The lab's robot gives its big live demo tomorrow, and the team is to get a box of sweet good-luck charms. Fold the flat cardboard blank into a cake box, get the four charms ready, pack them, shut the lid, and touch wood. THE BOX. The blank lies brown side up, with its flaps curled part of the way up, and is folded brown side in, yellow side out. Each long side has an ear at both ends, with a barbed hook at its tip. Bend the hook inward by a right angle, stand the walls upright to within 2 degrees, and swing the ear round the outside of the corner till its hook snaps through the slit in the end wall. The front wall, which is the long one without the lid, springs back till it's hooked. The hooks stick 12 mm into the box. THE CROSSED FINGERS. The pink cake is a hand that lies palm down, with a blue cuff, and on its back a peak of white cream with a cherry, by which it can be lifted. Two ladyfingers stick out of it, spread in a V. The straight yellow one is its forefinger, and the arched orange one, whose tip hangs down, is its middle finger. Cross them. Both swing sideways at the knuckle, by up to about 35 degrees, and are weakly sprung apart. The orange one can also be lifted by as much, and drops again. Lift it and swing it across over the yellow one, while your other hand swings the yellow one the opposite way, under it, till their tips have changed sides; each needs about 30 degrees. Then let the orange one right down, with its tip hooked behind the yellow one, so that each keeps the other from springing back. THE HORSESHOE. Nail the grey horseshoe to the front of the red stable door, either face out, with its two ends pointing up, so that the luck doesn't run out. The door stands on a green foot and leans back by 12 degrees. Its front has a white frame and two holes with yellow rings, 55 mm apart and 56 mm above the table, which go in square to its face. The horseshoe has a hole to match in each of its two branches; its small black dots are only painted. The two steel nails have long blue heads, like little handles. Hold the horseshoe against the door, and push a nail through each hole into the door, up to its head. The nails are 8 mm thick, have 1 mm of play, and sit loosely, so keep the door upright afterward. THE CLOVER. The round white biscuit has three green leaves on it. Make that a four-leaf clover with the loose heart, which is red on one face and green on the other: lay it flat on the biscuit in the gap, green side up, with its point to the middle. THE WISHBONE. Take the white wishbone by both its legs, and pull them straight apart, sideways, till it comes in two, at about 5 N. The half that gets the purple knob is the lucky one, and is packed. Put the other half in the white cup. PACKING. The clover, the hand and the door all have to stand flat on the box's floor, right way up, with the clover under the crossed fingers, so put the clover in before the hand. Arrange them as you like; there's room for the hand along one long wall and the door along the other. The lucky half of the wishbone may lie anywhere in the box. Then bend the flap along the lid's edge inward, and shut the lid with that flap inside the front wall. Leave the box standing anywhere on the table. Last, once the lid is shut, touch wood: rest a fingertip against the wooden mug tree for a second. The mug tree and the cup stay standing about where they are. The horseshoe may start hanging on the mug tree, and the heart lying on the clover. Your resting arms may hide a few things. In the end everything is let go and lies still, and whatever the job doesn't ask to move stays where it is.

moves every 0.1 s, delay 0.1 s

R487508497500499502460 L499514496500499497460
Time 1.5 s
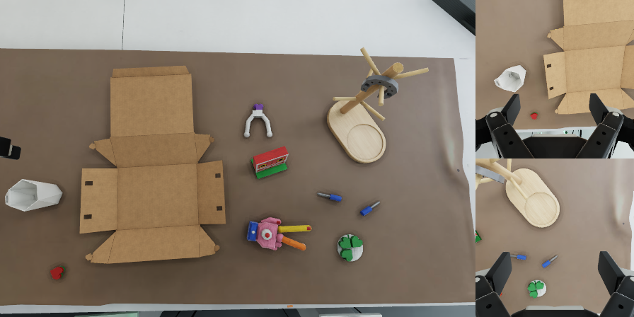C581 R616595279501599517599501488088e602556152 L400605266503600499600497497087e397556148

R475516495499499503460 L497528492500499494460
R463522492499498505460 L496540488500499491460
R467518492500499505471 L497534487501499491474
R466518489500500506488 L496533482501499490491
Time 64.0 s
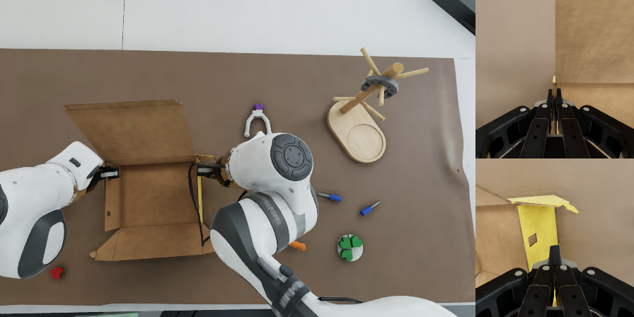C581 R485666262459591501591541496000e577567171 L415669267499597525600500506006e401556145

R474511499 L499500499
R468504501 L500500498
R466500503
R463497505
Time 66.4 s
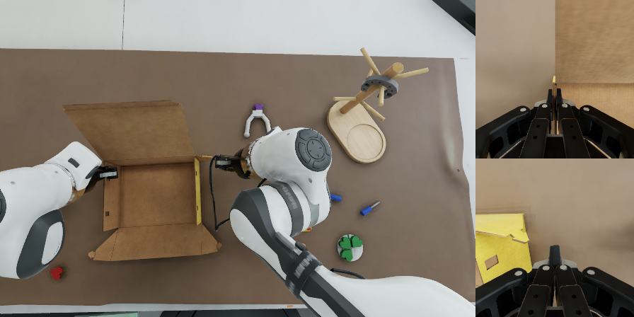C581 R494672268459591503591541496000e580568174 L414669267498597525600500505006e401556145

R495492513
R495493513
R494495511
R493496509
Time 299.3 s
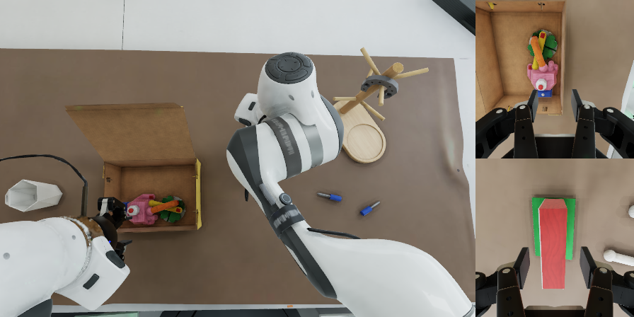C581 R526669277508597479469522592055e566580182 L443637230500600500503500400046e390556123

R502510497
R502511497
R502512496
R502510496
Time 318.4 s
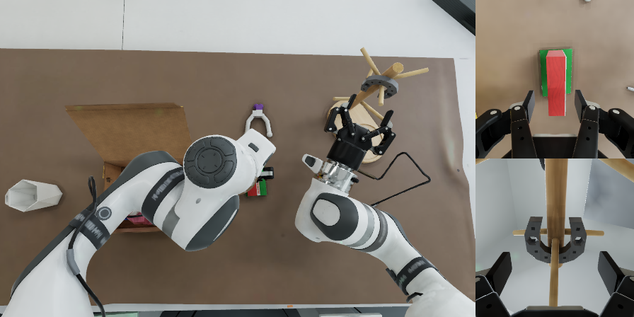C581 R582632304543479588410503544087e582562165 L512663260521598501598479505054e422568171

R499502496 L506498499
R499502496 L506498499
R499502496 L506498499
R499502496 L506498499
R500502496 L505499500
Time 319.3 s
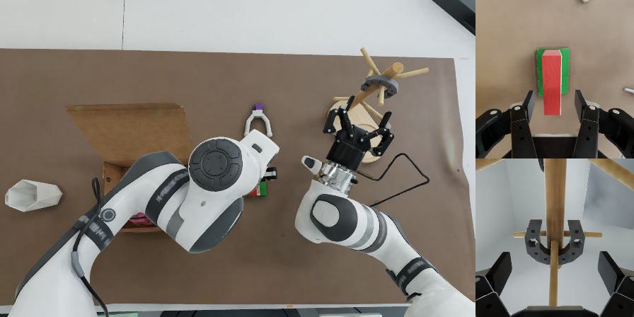C581 R582633304542480589410502543087e582562165 L513662260521598502598479507054e423569170

R500497498
R500497498
R501497498
R501497498
R501497498
R500497498
R500497498
R500497498
R500497498
R501497498
R501497498
R501497498
R501497498 L501508500
R501497498 L501514501
R501497498 L501518501
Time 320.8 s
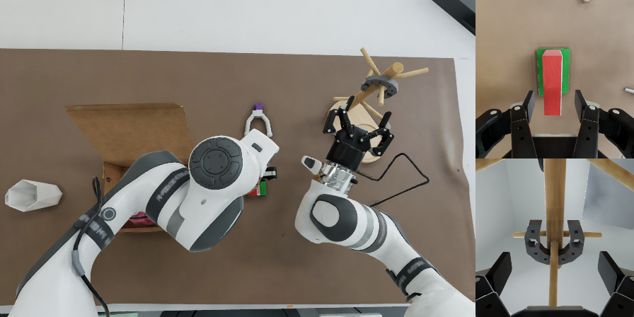C581 R582633304542480589410502543087e582562165 L513663259521598501598479507054e424569171

R501497498 L501517502
R501498498 L502515503
L503513502
L503511502
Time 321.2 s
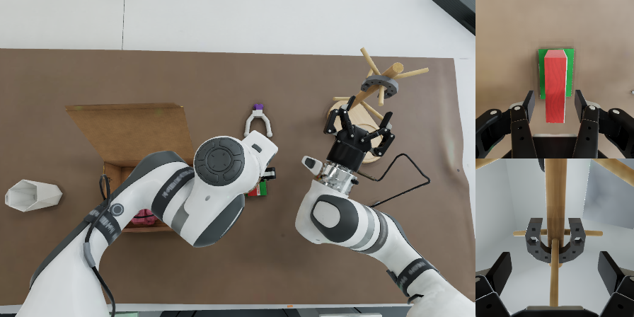C581 R582633304542480588410502543087e583562165 L513668259520598500598480507054e425570172

L503511502
L503511502
L502510502
L501508501
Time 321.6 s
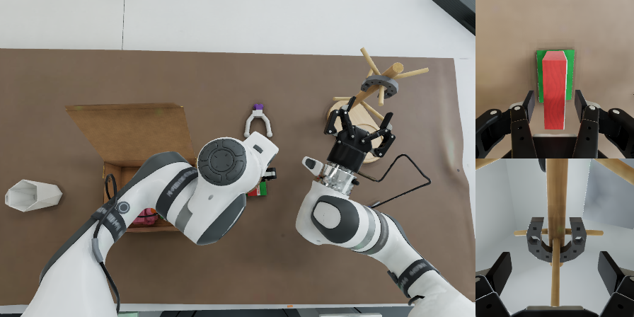C581 R582633303542480589410502543087e583562165 L514671259520598500598480507054e425571173

L501505501
L500503501
hold
hold
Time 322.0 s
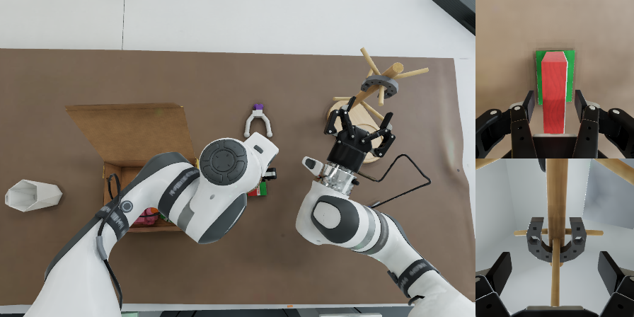C581 R582633303542480589410502543087e583562165 L515672259520598500598480507054e426572174

hold
hold
hold
L498501499
L498500498
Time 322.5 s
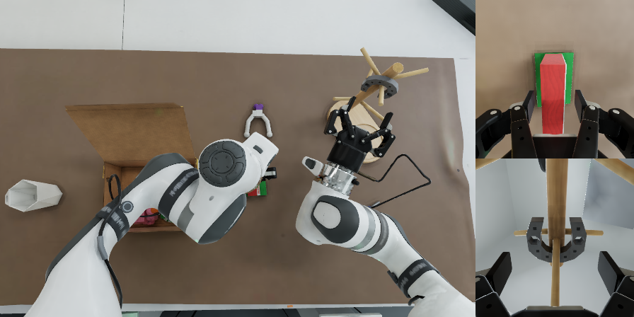C581 R582633303542480589410502543087e583562165 L515672260521598501598479507054e426572174

L498498498
L498497498
L498497499
L498497499
L498497499
L498497499
L498497499
L498497499
L498497499
L498497498
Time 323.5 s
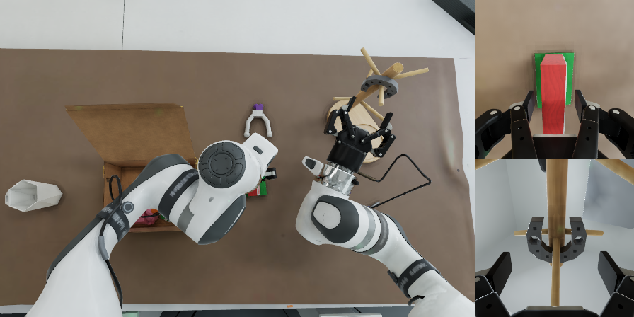C581 R582633303542480589410502543087e583562165 L515673260521598501597479507054e426572174

L498498498
L498499498
L498500498
L498501499
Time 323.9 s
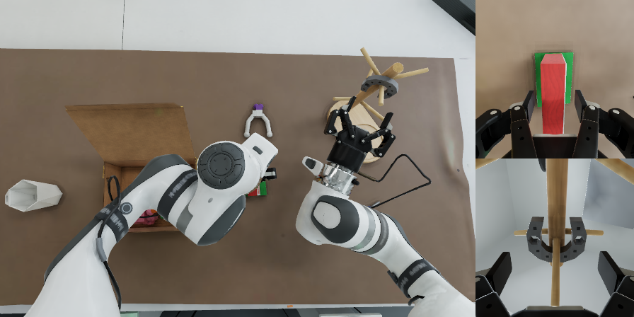C581 R582633303542480588410502543087e583562165 L515672260521598502597479507054e426571173

hold
hold
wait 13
L500500500500501500460
L500500500500501500460
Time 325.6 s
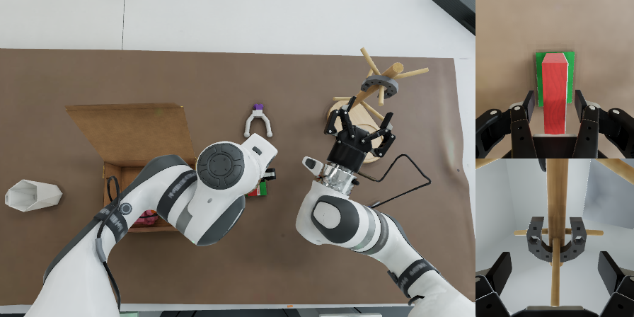C581 R582633303542480588410502543087e583562165 L514672260521598501598479507054e426571173

L500500500500500500460
L500500500500500500464
L500500500500500500471
L500500500500500500471
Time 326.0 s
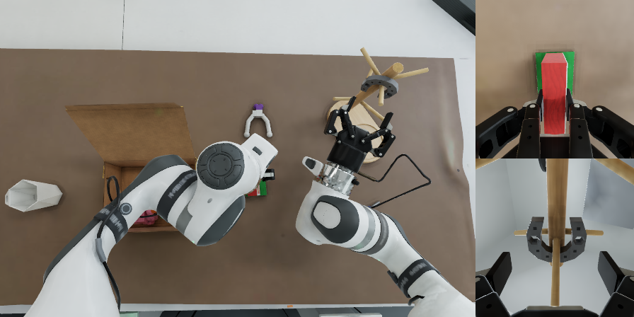C581 R582633303542480588410502543087e583562165 L514672260521598501598479506028e425571173

L500500500500500500471
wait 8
L500487500
L500474500
L500467500
L500462501500500498490
L500462503500499494490
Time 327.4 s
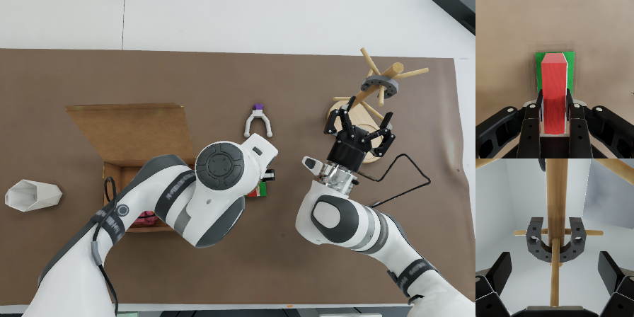C581 R582633303542480588410502543087e583562165 L514669259521598501598479506028e425570172

L500465504501499490490
L499470503501499484490
L497473502502498480490
L495475502503498476490
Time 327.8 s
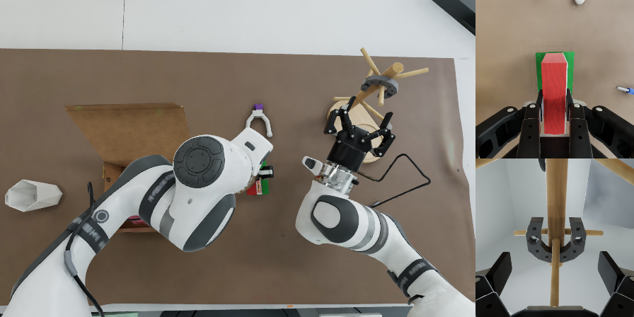C581 R582633303542480588410502543087e583562165 L514661261530595502595470506028e421567169

L493476501504497474490
L493476501504497474490
L494477500504497476490
L495477501504497477490
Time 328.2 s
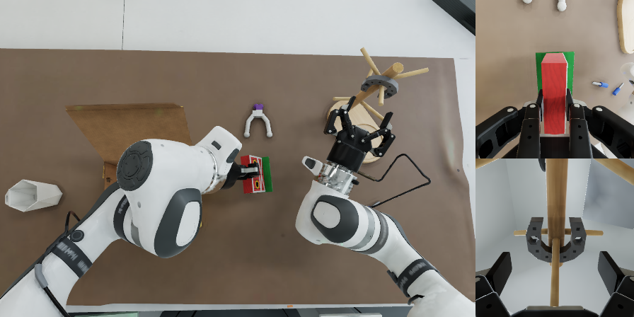C581 R582633303542480588410502543087e583562165 L512657262554584504584446507028e416564165

L497476502504497478490
L498475503504497478490
L498475504504498477490
L498474504504498477490
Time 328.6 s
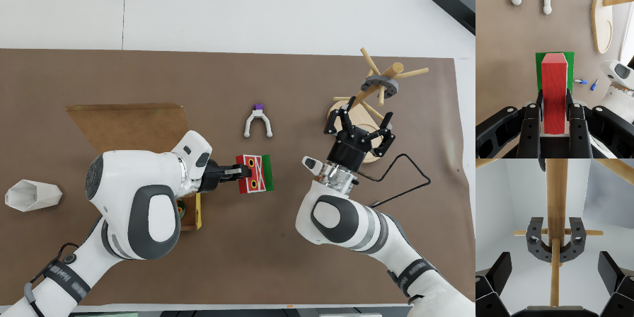C581 R582633303542480588410502543087e583562165 L509655262571570508569428507028e412562163

L499473503503498477490
L500471502503499476490
L500469502503499475490
L500468503503499475490
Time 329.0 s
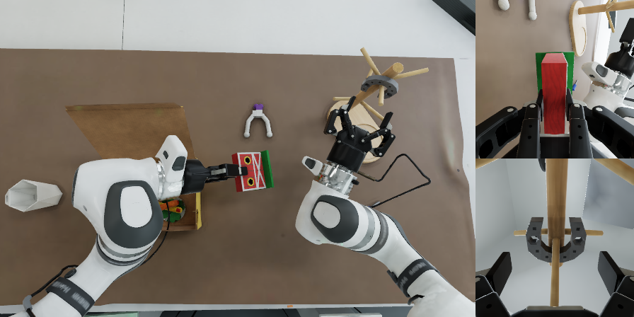C581 R582633303542480588410502543087e583562165 L507652263584553512552415506028e410561162

L499468503503499475490
L498468504503499474490
L498467505503499474490
L497468506503499474490
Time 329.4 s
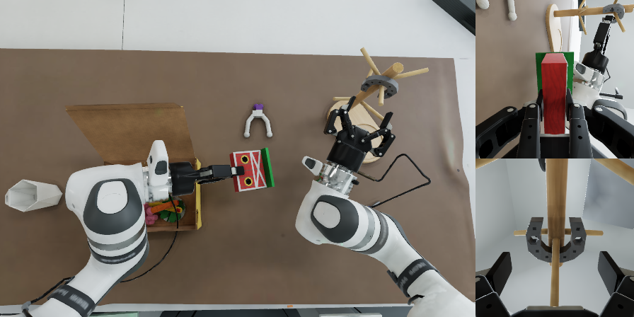C581 R582633303542480588410502543087e583562165 L506648263594532514532405504028e408561163

L498469508503499474490
L500475508503499480490
L503481509502499486490
L505484509501500491490
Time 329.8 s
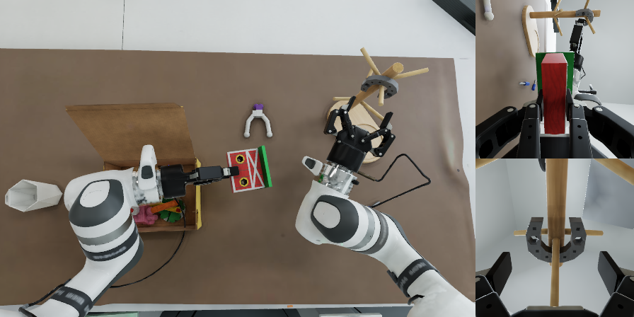C581 R582633303542480588410502543087e583562165 L503644262598514516514401502028e406561164

L507484509500500492490
L507484509500500493490
L507484509500500493490
L506484509500500493490
L506484509500500493490
L506484509500500493490
L506485509500500493490
R503498507 L506485509500500493490
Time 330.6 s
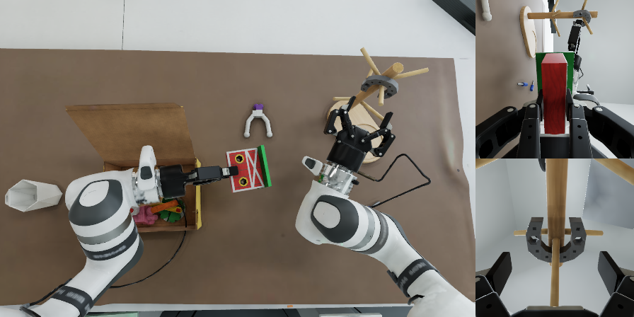C581 R582633303542480588410502543087e583562165 L503644262598512516512401502028e406562164

R506496514499500501500 L506488508501500495490
R506496515 L505489509501500496490
R508498517 L505490508501500496490
R508499517 L505490508500500496490
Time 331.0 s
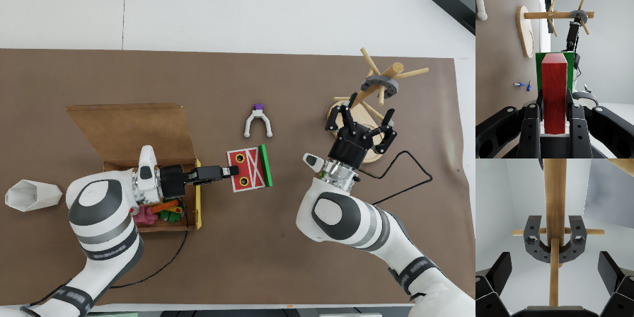C581 R583631305542480588410501544087e583562165 L504643262598511516510401502028e406562164

R508500517 L505490508500500496490
R506501514 L505490508500500496490
R505501513 L505490508500500496490
R505500513 L505490508500500496490
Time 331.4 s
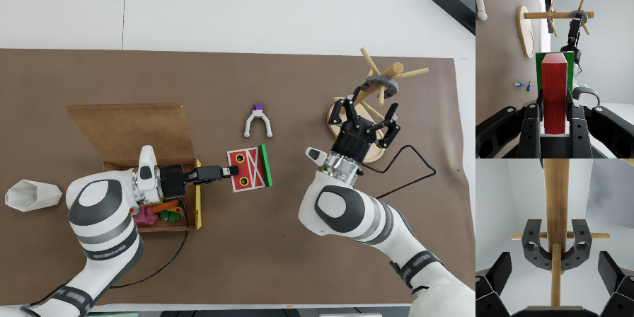C581 R584631309543480588410501544087e583563167 L504642262598510516510401502028e406562164

R505500513 L504491508500500496490
R506499514 L503495507
R505500512 L502498505
R503500510 L501500503
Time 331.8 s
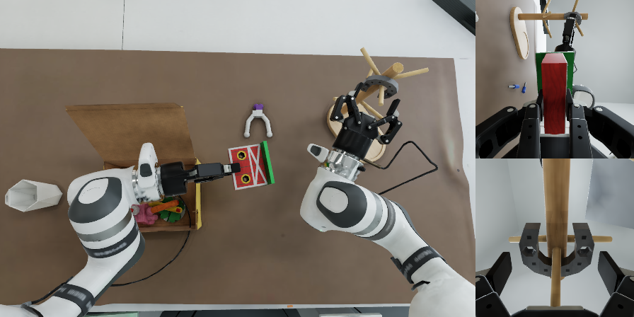C581 R585630311543480588410501544087e583564168 L504640264598507517507400501028e406562165

R502501508 L501500502
R501501506 L501499502
R501501505
R502501505
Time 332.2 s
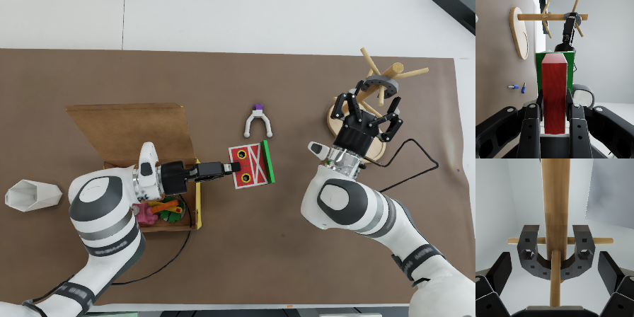C581 R586630312543480588410501544087e583564168 L505640264598507516507400501028e406562166

R502501505
R502501505
R502501505
R502501505
R502501504
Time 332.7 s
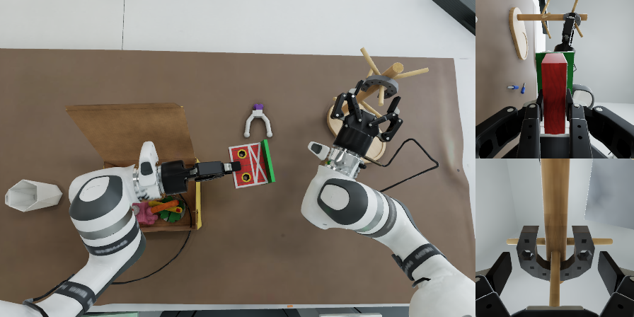C581 R586630312543480588410501544087e583564168 L505640265598507516507400501028e406562166

R501500503
hold
hold
hold
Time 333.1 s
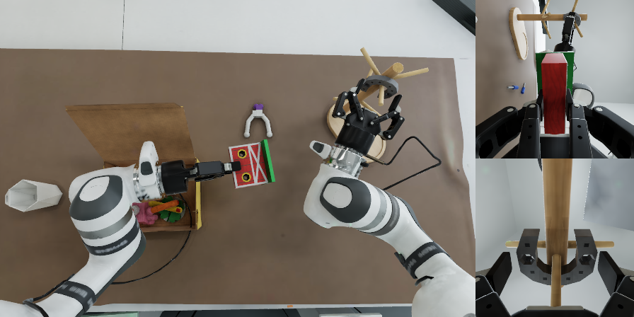C581 R586630313542481589410502543087e583564169 L505640265598507516506400501028e406562166

R499500500499500500460
R499500500500500500460
R499500499500500500460
R500500499500500500460
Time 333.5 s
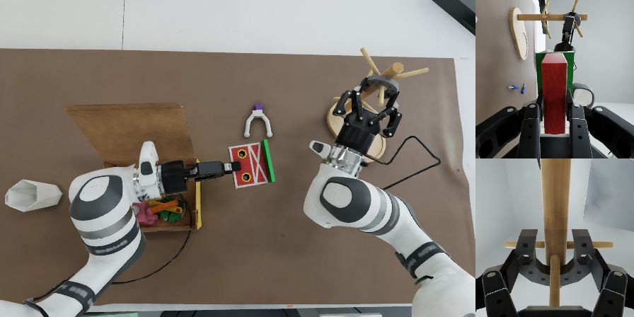C581 R586630313542481589410502543072e583564169 L505640265598507516506400501028e406562166

R500500499500500500460
R500499499500500500460
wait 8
R498495496
R497491493
R495487488
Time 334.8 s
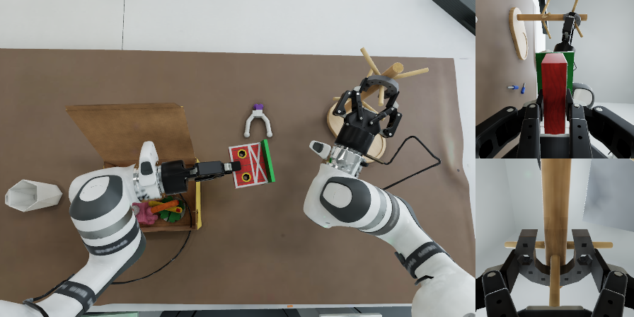C581 R586630313542481589410502543072e583564169 L505640265598507516506400501028e406562166

R492483483
R489481476
R489482470
R490483465
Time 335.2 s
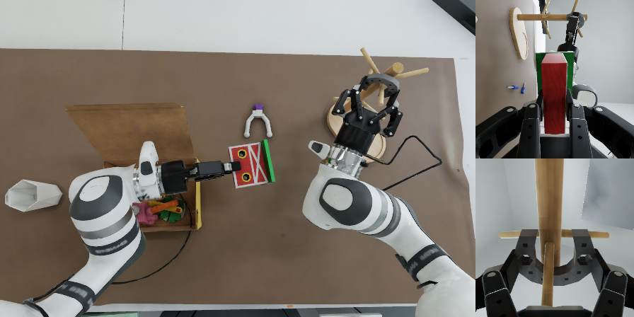C581 R584627312541480589409503542072e584563167 L505640265598507516506400502028e406562166

R492484462
R493484461
R494484460500503502490
R495485459500504502490
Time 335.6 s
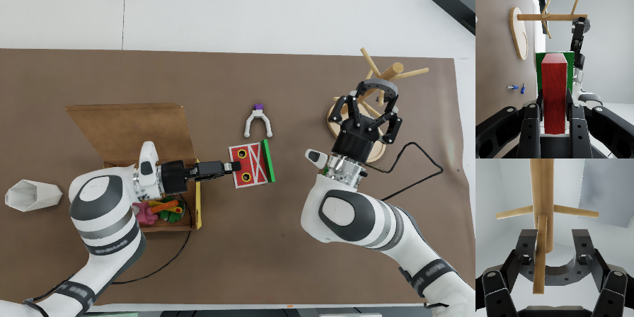C581 R579622307539480590408504540072e586560161 L505640265598507516506400502028e406562166

R496485459500504502490
R494487456500504502490
R493490454500504502490
R491487456498505505490
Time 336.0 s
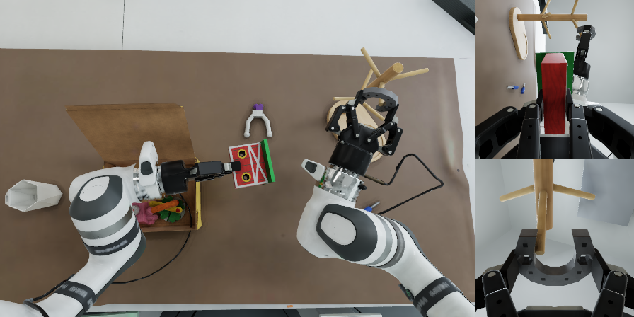C581 R576618300539481590409503541072e589557155 L505640265598507516506400502028e406562166

R490484458495506508490
R490476465492509512490
R491471471489510515490
R490472478488509517490
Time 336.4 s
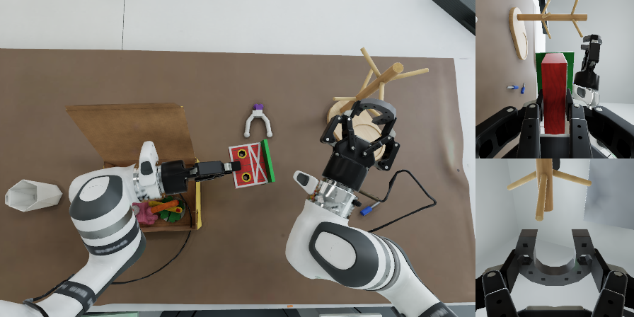C581 R571613291545487588411499545072e592555148 L505640265598507516506400502028e406562166

R488474483488509517490
R485481485487509517490
R481487486487509517490
R475492486486509518490
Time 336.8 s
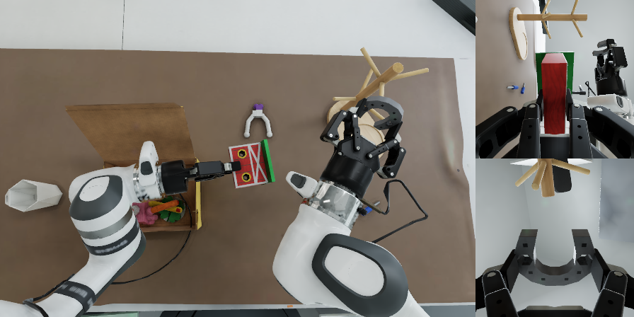C581 R567604288553505585416491553072e595554142 L505640265598507516506400502028e406562166

R471495485486510519490
R466498484484510520490
R462501483484511521490
R460505483483512520490
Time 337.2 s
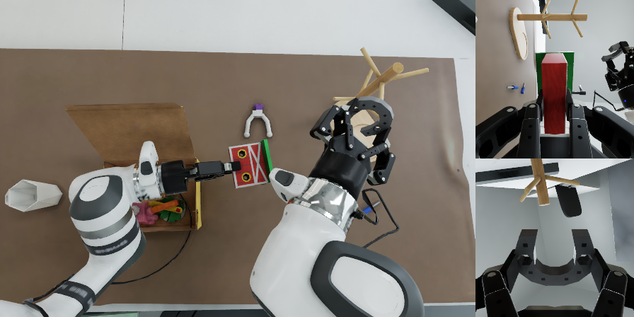C581 R559600284556526579423483561072e594554142 L505640265598507516506400502028e406562166

R457509484483513520490
R457512485483513519490
R457513486483513518490
R458513485483512517490
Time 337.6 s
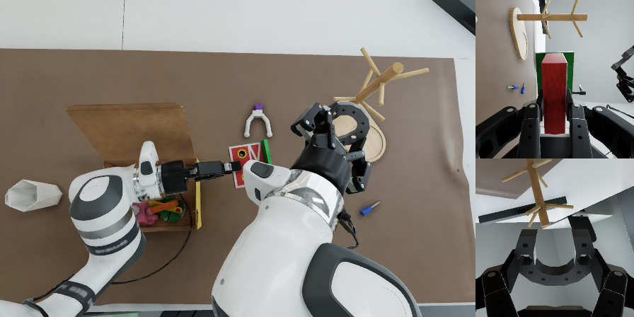C581 R547599280555549568433477571072e590555145 L505640265598507516506400502028e406562166

R457512484483512517490
R455511482482511518490
R453511480481511518490
R452512480481511519490
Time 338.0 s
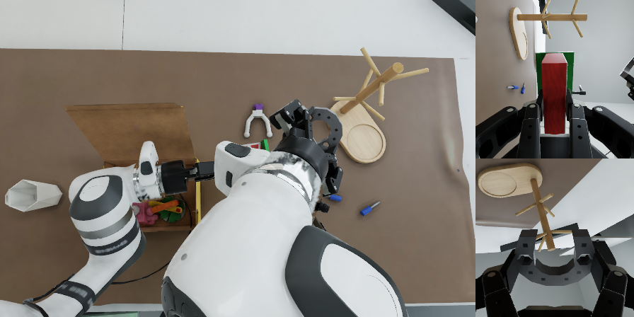C581 R536600277550567555445475580072e583557151 L505640265598507516506400502028e406562166

R452513480481512519490
R454517481481511519490
R456519482481511519490
R461522483481510518490
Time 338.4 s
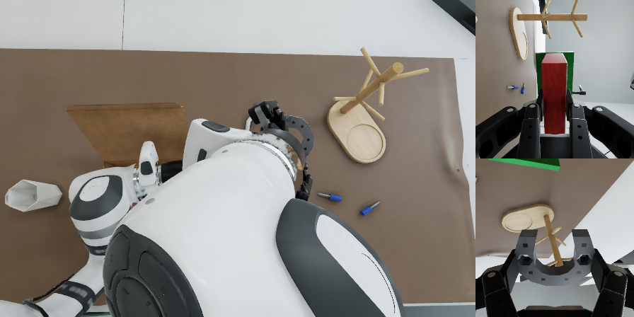C581 R524602273540583539458478588072e577561157 L505640265598507516506400502028e406562166

R465523483482510517490
R469526484483510517490
R472528483484510516490
R474533482484510517490
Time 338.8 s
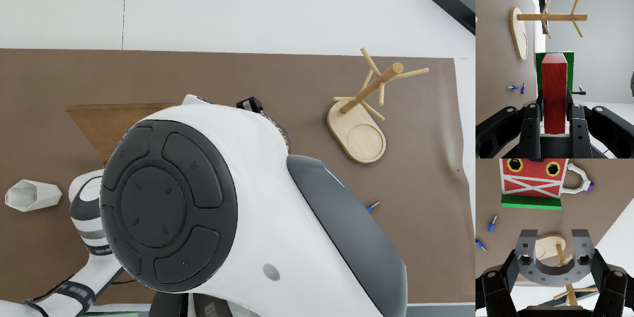C581 R516608271527593525468484593072e573565163 L505640265598507516506400502028e406562166

R475535481483510517490
R478528482486508514490
R480526484489507512490
R480524484490507510490
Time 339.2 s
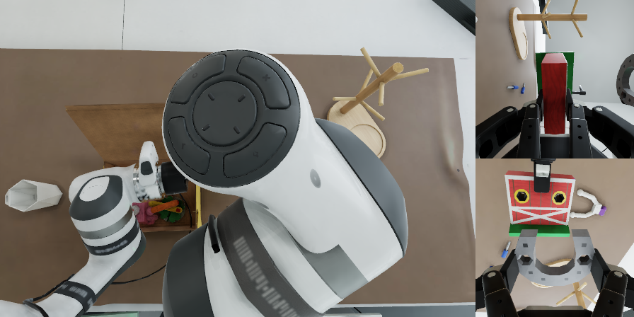C581 R513615270516598513476491597072e573566167 L505640265598507516506400502028e406562166

R480523482490506510490
R483521481491506508490
R486519482493505506490
R488518482494504505490
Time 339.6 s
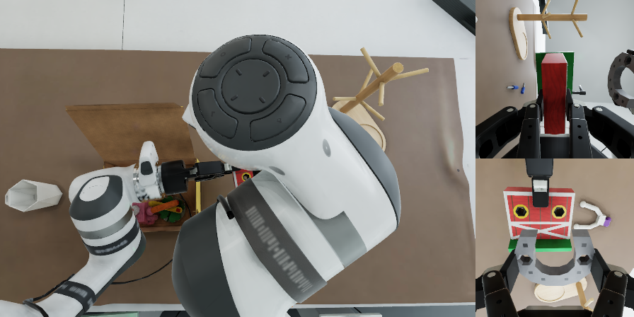C581 R510620270510599508480494598072e573567168 L505640265598507516506400502028e406562166

R488518481494503505490
R488518481494503504490
R490518480494503504490
R490516480494503504490
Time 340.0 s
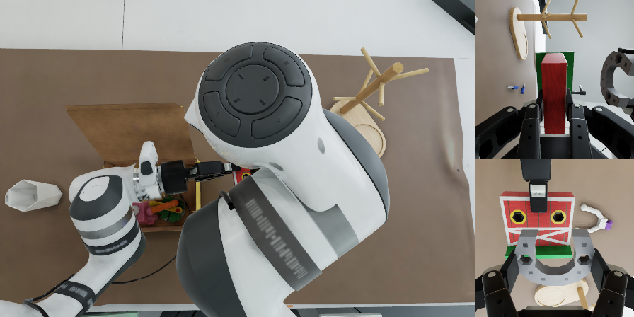C581 R510623271509599507480494598072e573567169 L505640265598507516506400502028e406562166

R490513480494503504490
R491509480494503504490
R491507480494503504490
R491506480494503504490
